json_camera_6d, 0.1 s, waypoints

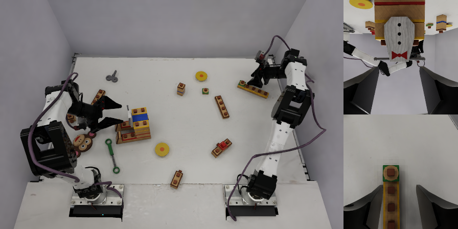R 404 -178 1140, -72 -9 68, 47 -80 38, 53. L -214 0 900, 69 25 68, -17 -85 49, 68. Camera 965, 1 -49 -87
{"right": {"position": [0.404, -0.178, 1.140], "rotation": [-0.508, -0.597, -0.621, 0.467, -0.797, 0.383], "gripper": 0.053}, "left": {"position": [-0.214, 0.000, 0.900], "rotation": [-0.702, 0.457, 0.547, -0.173, -0.854, 0.491], "gripper": 0.068}}

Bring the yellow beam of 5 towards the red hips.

{"right": {"position": [0.388, -0.170, 1.142], "rotation": [-0.443, -0.631, -0.637, 0.456, -0.771, 0.446], "gripper": 0.053}, "left": {"position": [-0.214, 0.001, 0.899], "rotation": [-0.700, 0.456, 0.550, -0.175, -0.855, 0.487], "gripper": 0.068}}
